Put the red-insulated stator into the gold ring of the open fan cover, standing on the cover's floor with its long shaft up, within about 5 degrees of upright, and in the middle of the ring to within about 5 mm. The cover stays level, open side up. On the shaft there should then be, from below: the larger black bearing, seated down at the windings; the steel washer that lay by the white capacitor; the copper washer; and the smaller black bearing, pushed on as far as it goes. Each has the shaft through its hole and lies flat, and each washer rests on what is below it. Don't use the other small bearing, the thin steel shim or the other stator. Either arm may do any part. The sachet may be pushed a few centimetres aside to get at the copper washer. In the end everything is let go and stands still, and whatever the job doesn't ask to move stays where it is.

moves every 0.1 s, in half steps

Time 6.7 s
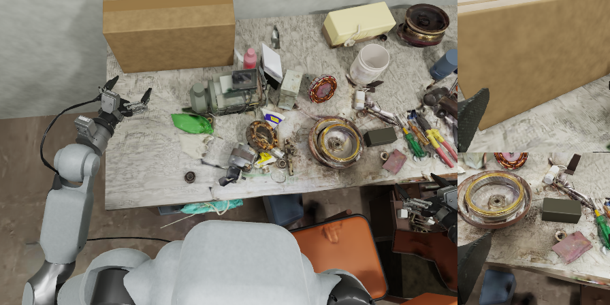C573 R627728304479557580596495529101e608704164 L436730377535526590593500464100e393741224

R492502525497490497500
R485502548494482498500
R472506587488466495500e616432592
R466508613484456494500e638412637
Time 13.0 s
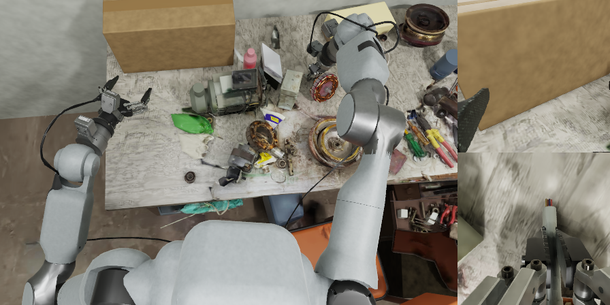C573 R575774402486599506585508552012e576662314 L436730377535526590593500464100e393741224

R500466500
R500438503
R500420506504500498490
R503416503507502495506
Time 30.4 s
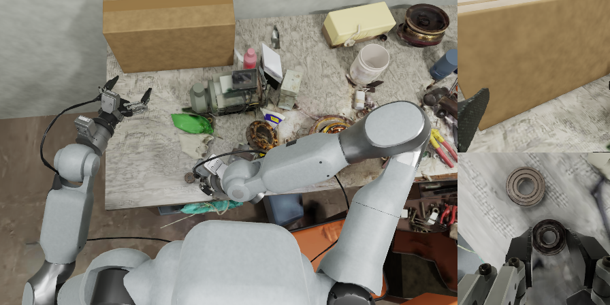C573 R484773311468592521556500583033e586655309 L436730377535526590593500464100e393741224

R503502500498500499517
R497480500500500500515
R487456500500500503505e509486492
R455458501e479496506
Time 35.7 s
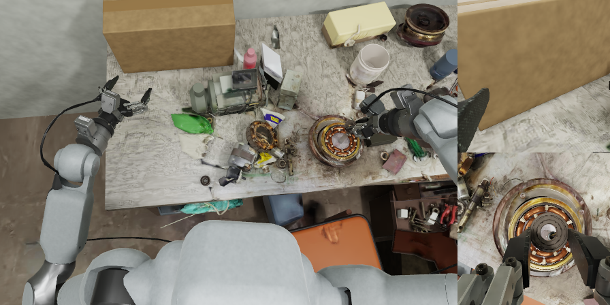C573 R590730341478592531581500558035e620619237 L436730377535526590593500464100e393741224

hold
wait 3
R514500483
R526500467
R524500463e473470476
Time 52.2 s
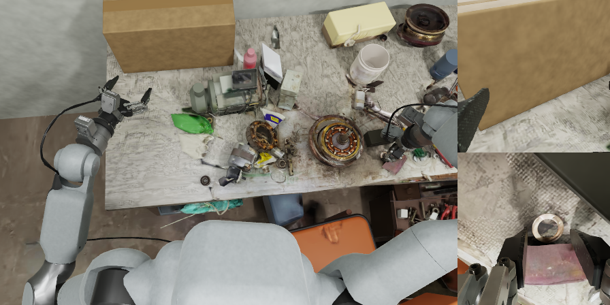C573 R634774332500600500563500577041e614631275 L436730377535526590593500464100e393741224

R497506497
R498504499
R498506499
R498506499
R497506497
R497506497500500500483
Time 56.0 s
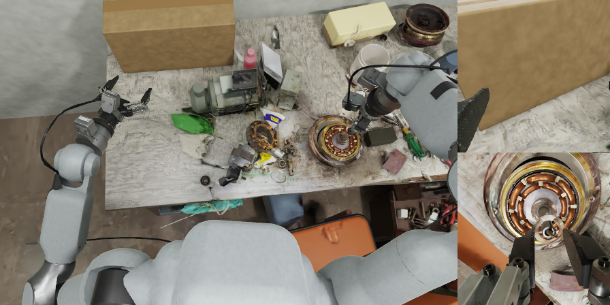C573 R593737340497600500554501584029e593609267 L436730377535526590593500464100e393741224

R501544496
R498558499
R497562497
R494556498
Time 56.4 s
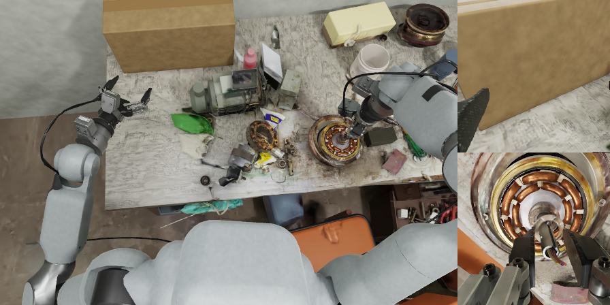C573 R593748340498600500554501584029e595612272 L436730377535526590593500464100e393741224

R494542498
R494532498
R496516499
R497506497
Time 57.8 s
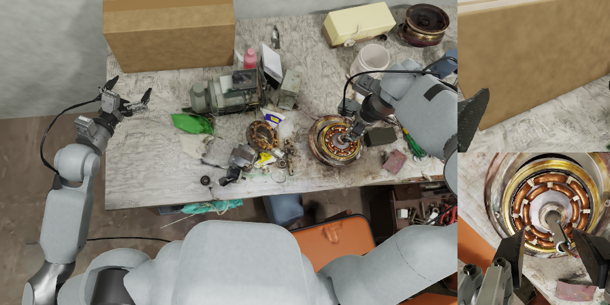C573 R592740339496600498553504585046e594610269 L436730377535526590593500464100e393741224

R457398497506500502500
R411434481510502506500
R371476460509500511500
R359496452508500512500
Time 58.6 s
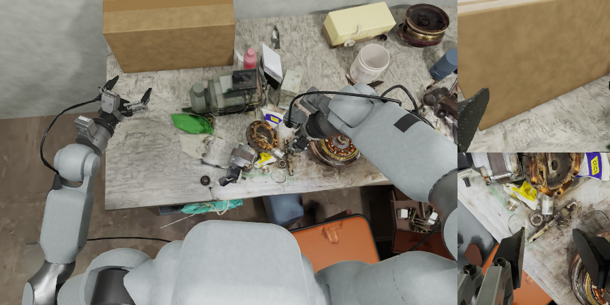C573 R543729327481597512556501583046e584599252 L436730377535526590593500464100e393741224

R357512448506498511500
R359516447509498511500
R367536443508498509500e484504531
R374554438505496507500e490516563
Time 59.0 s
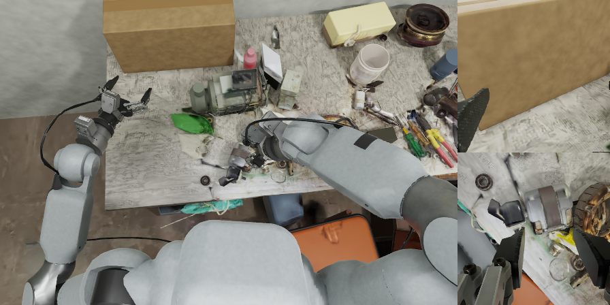C573 R515733319474594520557499582046e577598256 L436730377535526590593500464100e393741224

R380578431501496508500
R390594432502496507500
R412606443e453562637
R423608455499496502500e467588651
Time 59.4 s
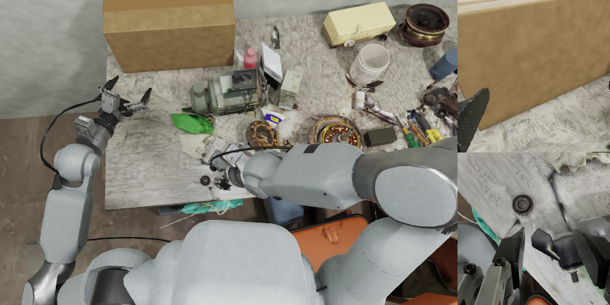C573 R495751310470593523557498582046e568606276 L436730377535526590593500464100e393741224

R435602478496498505500
R453598496
R473572513e496588587
R484552513e531584571
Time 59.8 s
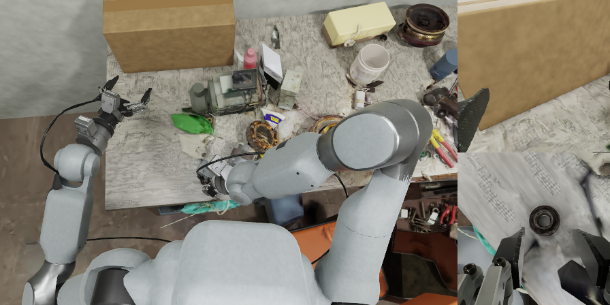C573 R488768310470593522556499583046e562622296 L436730377535526590593500464100e393741224

R486524504
R493508499
R496500502
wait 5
R497508503
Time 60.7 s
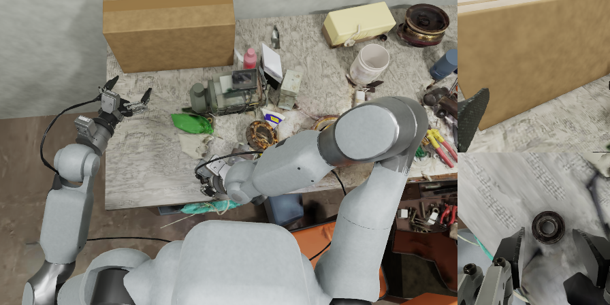C573 R486770310469593521556500583046e565628301 L436730377535526590593500464100e393741224

R495516503
R493518505e528548529
R496518505e544558532
R493510499497502503460
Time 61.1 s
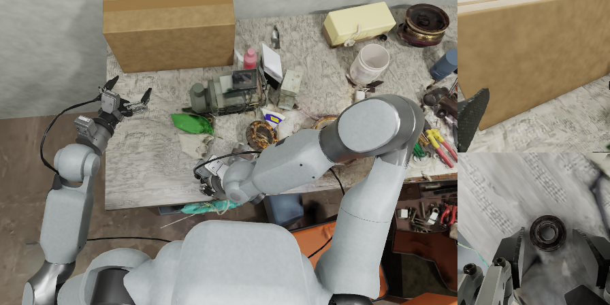C573 R485773311469593521556499583041e569635305 L436730377535526590593500464100e393741224

R497504497499502502460
R499500502500500500465e539536513
R500498500500500500469e549548516
R497474497499502502469
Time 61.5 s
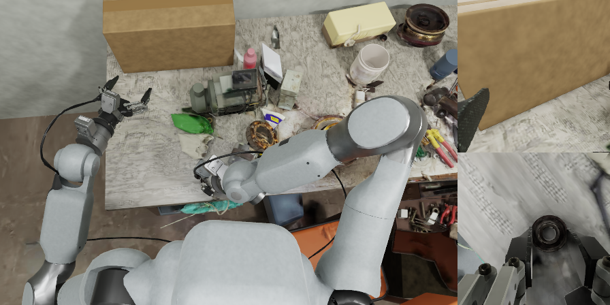C573 R485773311469593521556500583033e576640306 L436730377535526590593500464100e393741224

R497448497499500502469
R515414507502500501490e578480464
R532394512502504501490e600472446
R555382519502508501490
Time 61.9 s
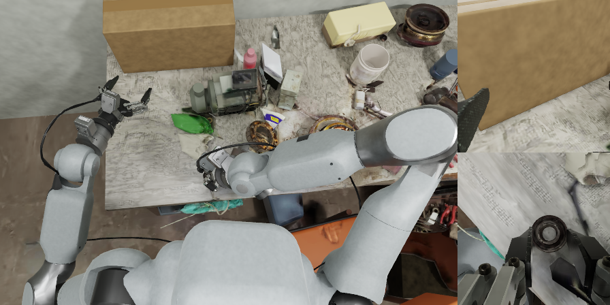C573 R490756311470593521558501581033e588633297 L436730377535526590593500464100e393741224

R576378526503508500490
R596386533504510501490
R603394534504512501490
R619420537503514500490e597484369
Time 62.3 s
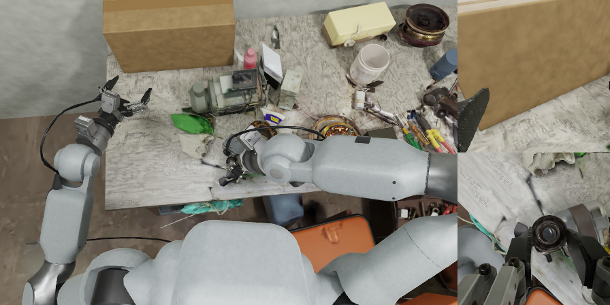C573 R508735317470593523564501577033e610626274 L436730377535526590593500464100e393741224

R629438540503514500490e569474362
R647466544503516497490
R651482548503518497490
R654494545500518497490e511478399
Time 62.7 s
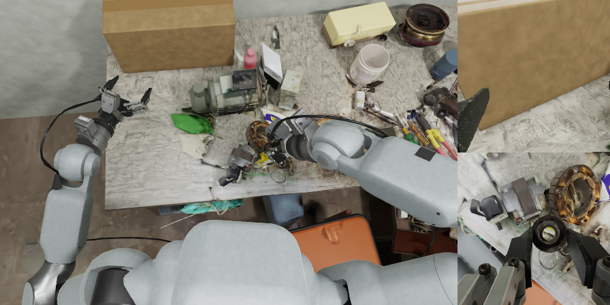C573 R534728324472592526570501571033e618620250 L436730377535526590593500464100e393741224

R654496545500518497490e509488416
R657496548503518497490
R652498547501518498490
R648502543500518500490e516512463
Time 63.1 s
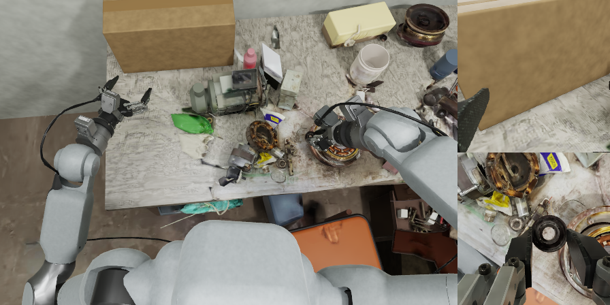C573 R563727333475592529577500564033e621621236 L436730377535526590593500464100e393741224

R647504544500516497490e507506477
R632512537500512497490
R612518533500508500490
R578520523e491492516
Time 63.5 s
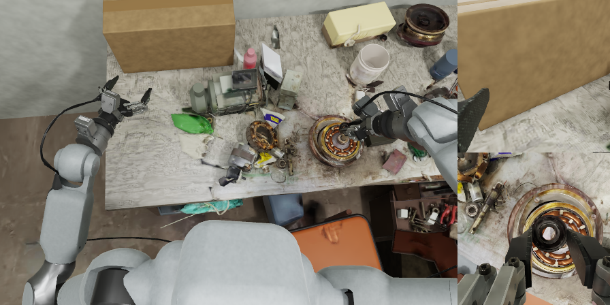C573 R586727339476592531580501560033e623622234 L436730377535526590593500464100e393741224

R557520517e476474524
R534518506
R518516500
R507512498
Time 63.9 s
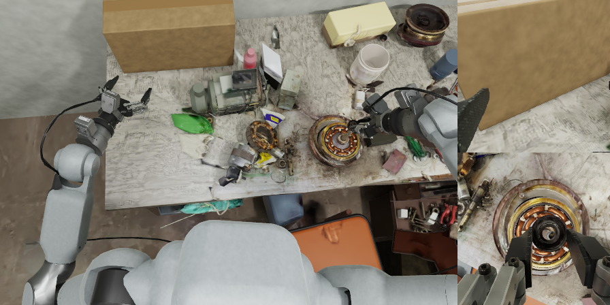C573 R591728341477592531581500559033e619618236 L436730377535526590593500464100e393741224

R506512500
R506510500
R506510500
R503508500
R500506500
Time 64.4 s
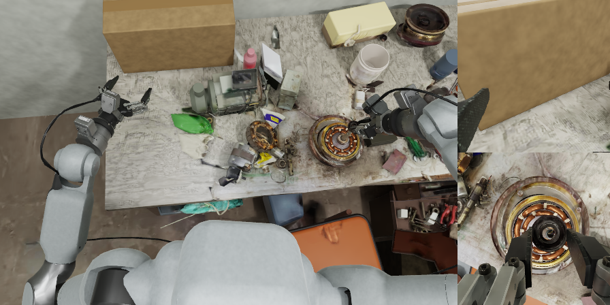C573 R592729341478592531581500559033e620619237 L436730377535526590593500464100e393741224

hold
hold
hold
R503512500
R507524498497500503490
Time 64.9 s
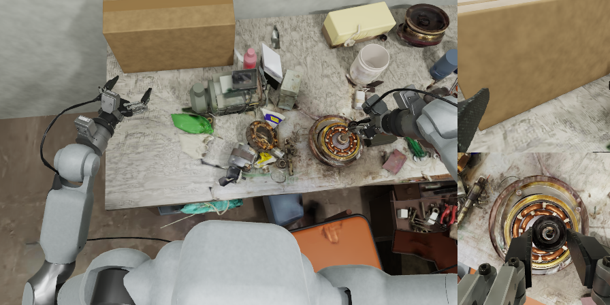C573 R592731341477592531581500559033e620619237 L436730377535526590593500464100e393741224

R505528497496500505490e478482529
R507524498496500505490e468472534
R510518498
R507514498
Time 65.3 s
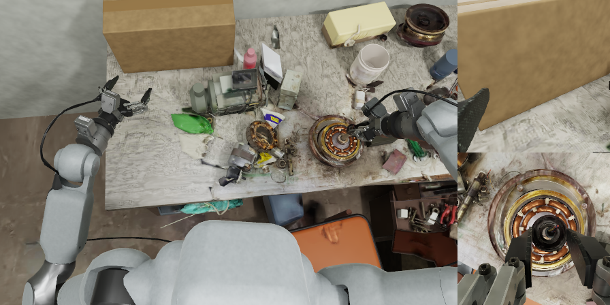C573 R592735340475593529581504559033e617617242 L436730377535526590593500464100e393741224

R502508501e480484514
R500506500e476480516
R503508497
R503510497
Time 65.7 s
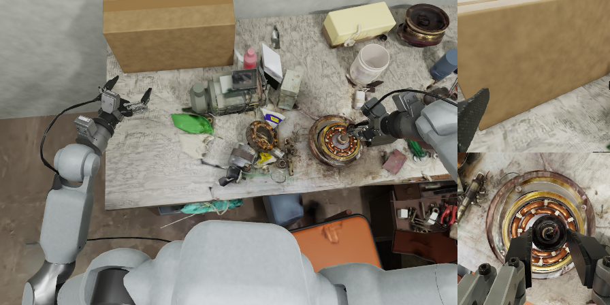C573 R592736341475592529581503559033e614615244 L436730377535526590593500464100e393741224

R501510496
R502510494e492494506
R502510494e492494506
R502510491
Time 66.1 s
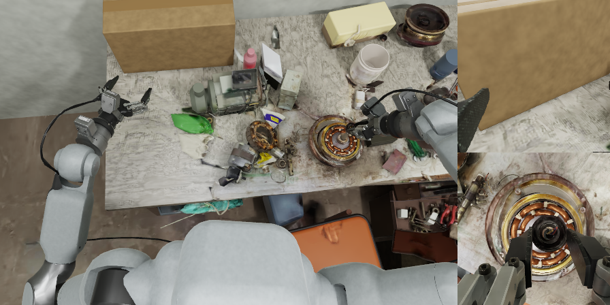C573 R592736342475592530581503559033e613614245 L436730377535526590593500464100e393741224

R502510491
R502510491
R502510491
R504510490
R504510490
R502510491
R502510491
R504510490
R504510490
R502496494
R500482497
R500468500
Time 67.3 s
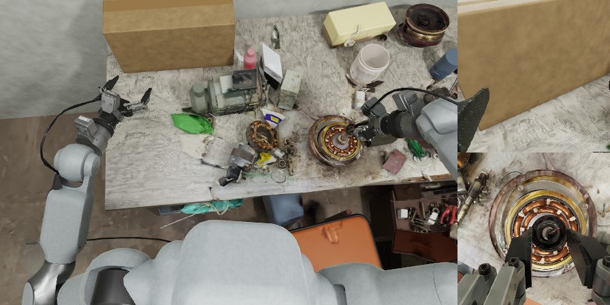C573 R592734341475593528581504559033e612613244 L436730377535526590593500464100e393741224

R502460501
R502474501e478480492
R503488503e482486500
R503498500
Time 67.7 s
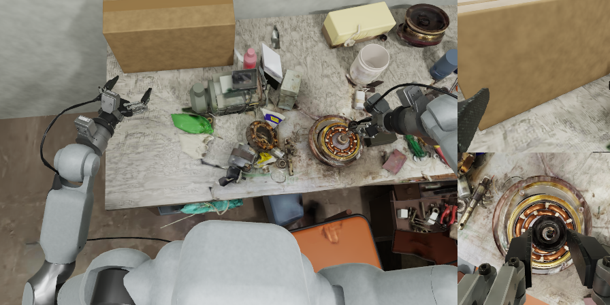C573 R592730341475592529581504559033e610611243 L436730377535526590593500464100e393741224

R503500500
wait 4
R501512498
R501522498
R500528494
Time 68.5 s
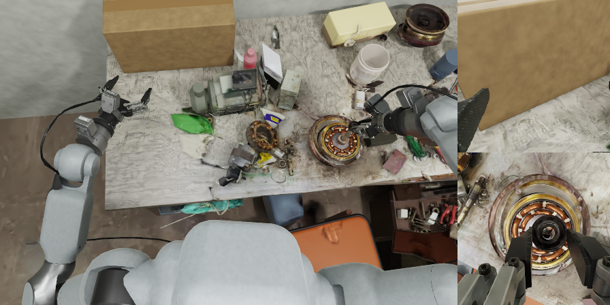C573 R593732341475592529581503559033e610611244 L436730377535526590593500464100e393741224

R498526493502500501490
R497520495
R497514495e498500506
R495510496e495498509
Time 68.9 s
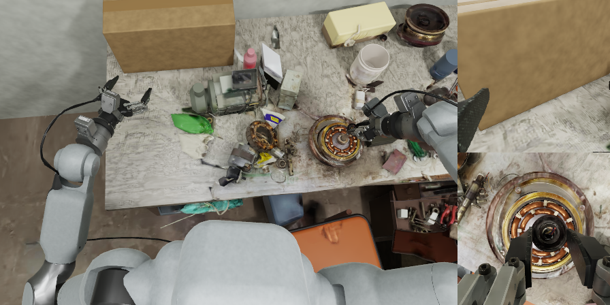C573 R593735341475592530581503559033e611612245 L436730377535526590593500464100e393741224

R498510496
R498510496
R498510496
R497508497
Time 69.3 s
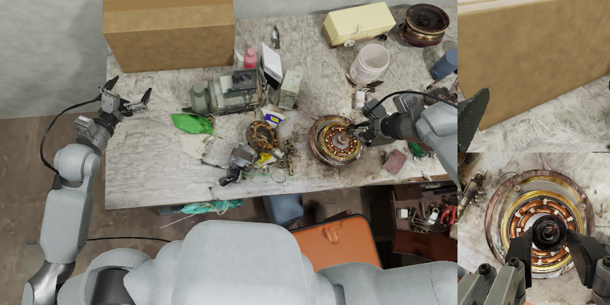C573 R593736341475592530581503558033e611612246 L436730377535526590593500464100e393741224

R495506496
R497504497
R497502497
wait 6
R497516500
R497532500501500496490
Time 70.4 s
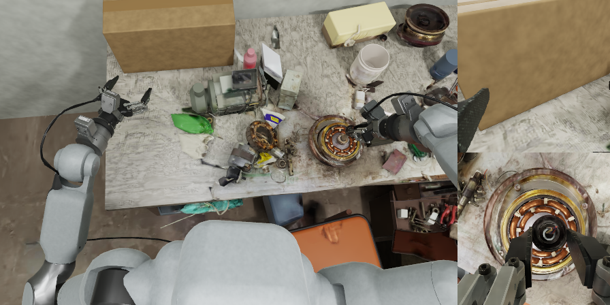C573 R593739341476592530581502558033e611613247 L436730377535526590593500464100e393741224

R497542497
R494544498501500496490
R498536499
R494524498
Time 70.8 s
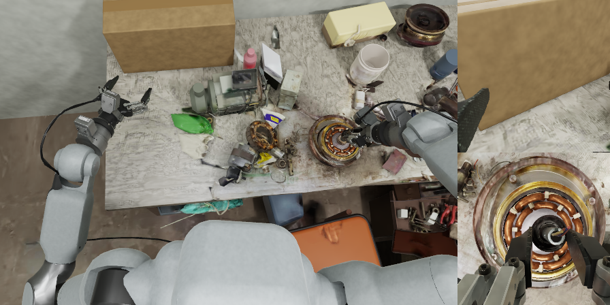C573 R592746340478593531581500558033e613615250 L436730377535526590593500464100e393741224

R497510500
R497504500
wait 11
R500502497500500500516
R500502497500500500516
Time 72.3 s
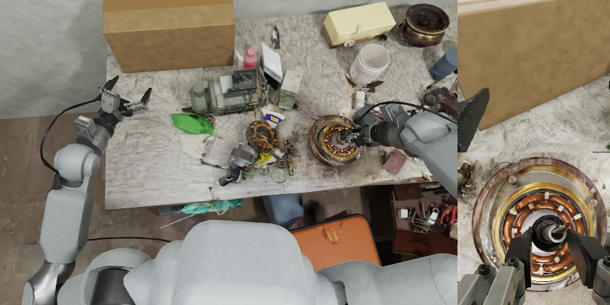C573 R592747340478592531581500558038e613615249 L436730377535526590593500464100e393741224

R513486482498500499514
R528464471500500500505
R545440451509500505500
R556428435516500509500
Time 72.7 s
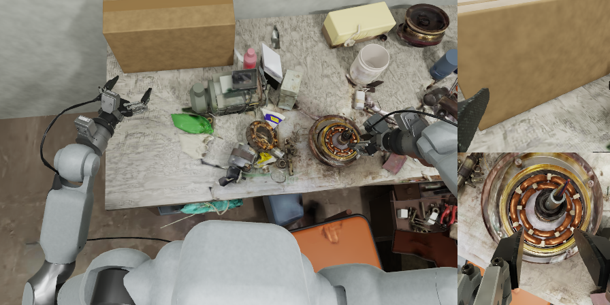C573 R597740332475591533580500560048e613613238 L436730377535526590593500464100e393741224

R557432431527504518500
R555440434536504526500e520530343
R541460446529504522500e514532383
R532470466521504513500
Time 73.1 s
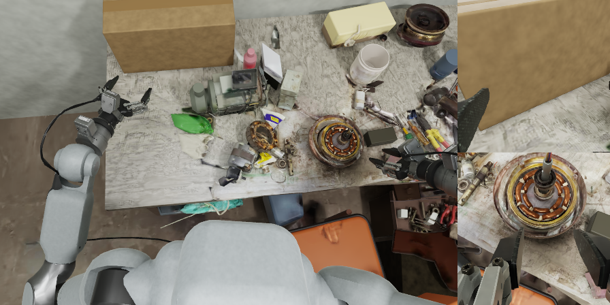C573 R606730320464579550581500559048e615616214 L436730377535526590593500464100e393741224

R515482486510502506500
R508494497
R503496503
R505496504
R505496504
R505494504
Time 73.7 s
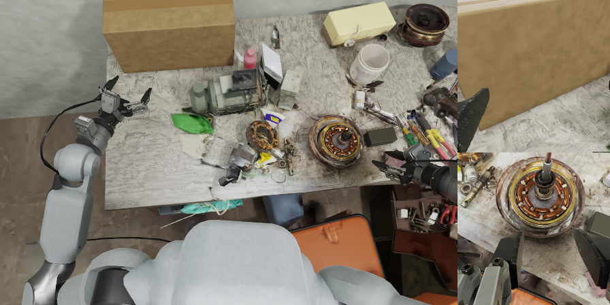C573 R607729318462577552581501558048e615617210 L436730377535526590593500464100e393741224

R505496504
R504498501
hold
hold
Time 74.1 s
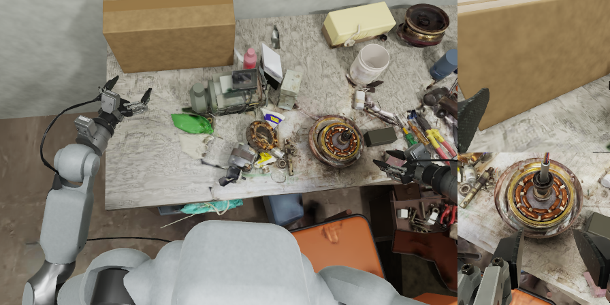C573 R607729319462577552581500558048e615617210 L436730377535526590593500464100e393741224

hold
hold
hold
hold
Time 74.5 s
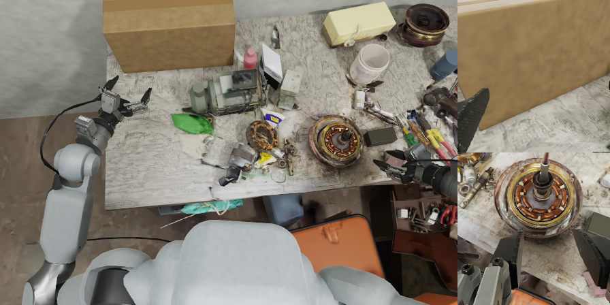C573 R607729319462576552581500558048e615617210 L436730377535526590593500464100e393741224

hold
hold
hold
hold
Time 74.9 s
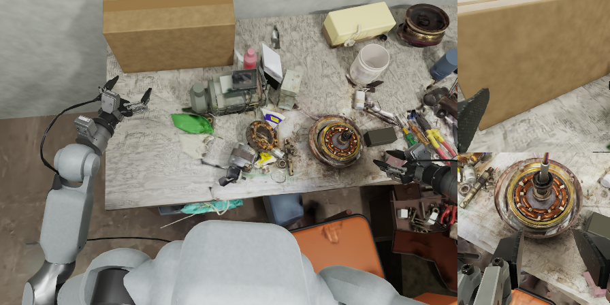C573 R608729319462577552581500558048e615617210 L436730377535526590593500464100e393741224

hold
hold
hold
hold
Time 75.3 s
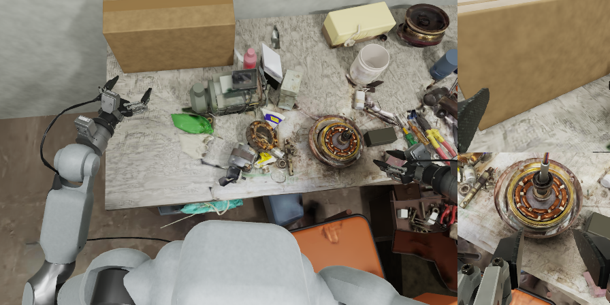C573 R608729319462577552581500558048e615617210 L436730377535526590593500464100e393741224

done
